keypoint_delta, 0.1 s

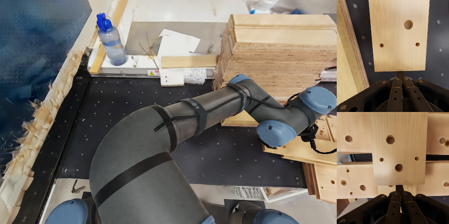R 777 633 138, -4 100 1, 21 -1 98, 0. L 391 639 216, 4 100 -1, -20 0 -98, 0. Camera 742, -1 87 49, 100 1 0

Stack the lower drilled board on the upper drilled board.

R515501497498500505496500496 L519498495502500500502500500
